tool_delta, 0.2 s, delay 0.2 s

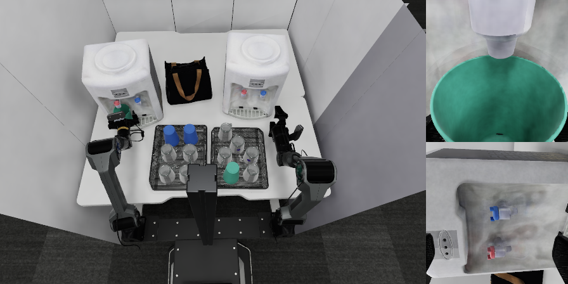R 286 870 595, -5 11 99, 0 99 -11, 99. L -438 991 680, -25 33 91, 97 0 26, 87. Camera 1091, 1 88 47, 100 -1 0

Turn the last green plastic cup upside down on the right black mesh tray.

R500500500500500500501 L495501500499498500499
